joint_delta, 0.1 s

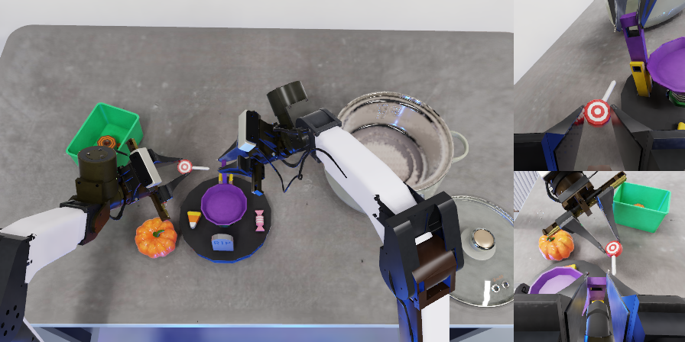R joints 27 119 99 -37 -46 -49, 393 32 144, -1 80 -60, 100 -1 -3, 19. L joints -11 100 46 24 36 46, 412 122 96, 56 -71 -42, -82 -42 -39, 29. Camera -39 -15 904, 48 -2 -88, -1 -100 1

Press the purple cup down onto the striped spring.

R501506487513505494481 L496490509463495488471
